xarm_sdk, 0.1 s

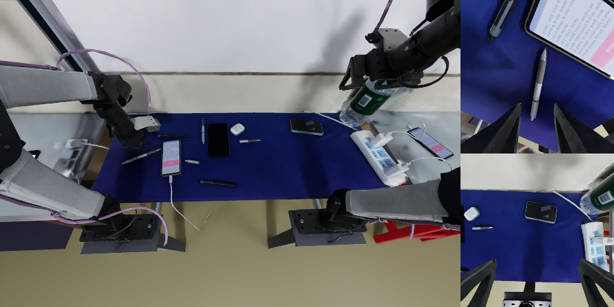R 274 -350 303, 44 2 -90, 3 -100 -1, 90. L 268 310 71, 2 0 -100, -81 -59 -1, 37. Camera -87 -1 563, 53 -3 -85, -3 -100 1
right.set_servo_cartesian([274.4, -349.9, 302.5, -179.3, -26.4, 1.2])
right.set_gripper_position(850)
left.set_servo_cartesian([268.1, 310.1, 70.6, -179.2, -0.5, -54.1])
left.set_gripper_position(347)

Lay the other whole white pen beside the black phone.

right.set_servo_cartesian([274.3, -349.8, 302.6, -179.3, -26.5, 1.2])
left.set_servo_cartesian([250.2, 331.6, 71.7, -180.5, 0.2, -64.0])
left.set_gripper_position(355)
